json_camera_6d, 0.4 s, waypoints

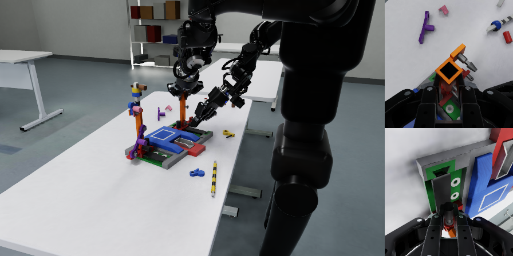R 12 -19 1108, -65 73 21, -46 -17 -87, 16. L -37 -121 1083, -16 39 91, 97 -10 21, 22. Camera 470, 0 -92 -40
{"right": {"position": [0.012, -0.019, 1.108], "rotation": [0.599, 0.663, -0.449, -0.465, -0.169, -0.869], "gripper": 0.016}, "left": {"position": [-0.037, -0.121, 1.083], "rotation": [-0.177, -0.915, 0.363, 0.972, -0.103, 0.213], "gripper": 0.022}}

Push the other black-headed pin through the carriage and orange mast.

{"right": {"position": [0.009, -0.020, 1.109], "rotation": [0.599, 0.663, -0.449, -0.464, -0.169, -0.870], "gripper": 0.000}, "left": {"position": [-0.037, -0.121, 1.083], "rotation": [-0.176, -0.915, 0.362, 0.972, -0.103, 0.213], "gripper": 0.000}}
